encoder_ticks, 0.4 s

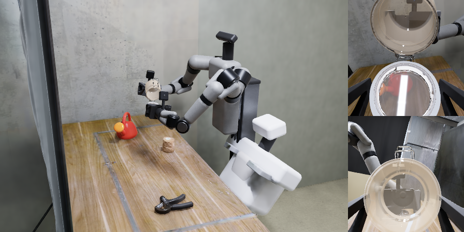R joints -4 52 -16 -127 53 -17 -55, 405 -36 338, 6 94 33, 97 -14 19, 79. L joints 47 148 38 -117 110 -62 -57, 425 63 272, -1 -100 3, -98 0 -20, 80. Camera 942 1686 845, -34 -88 -34, -93 36 0
2007,2642,1865,608,2654,1850,1423,79,2580,3735,2476,717,3300,1346,1396,80

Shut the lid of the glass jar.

2008,2643,1865,611,2655,1851,1420,39,2469,3723,2467,676,3301,1420,1361,78
